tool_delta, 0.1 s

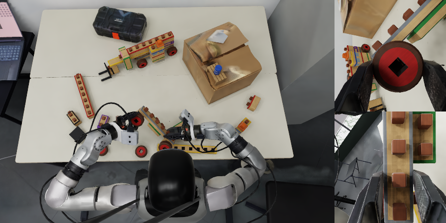R -10 906 214, -96 27 -1, 19 68 71, 31. L -124 838 249, 65 55 53, -7 73 -68, 51. Camera 1034, -1 95 32, 100 1 0

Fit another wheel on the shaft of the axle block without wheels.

R500498501501500500469 L498500499500500499460
